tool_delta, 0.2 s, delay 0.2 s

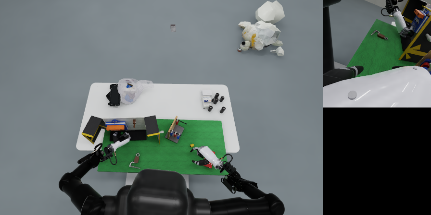R 201 1111 248, -94 33 -6, -16 -30 94, 50, tips -57 106 188, -62 177 204, -63 120 151, -83 124 141, -103 129 132. L -278 1212 440, -21 38 90, 86 51 -1, 46, tips 35 107 188, 38 187 198, 43 126 147, 64 131 139, 85 135 132. Camera 1286, 1 88 47, 100 -1 0

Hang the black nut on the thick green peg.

R500500500500500500506t500500500i500500500 L495503503500500500454t500500500m500500500
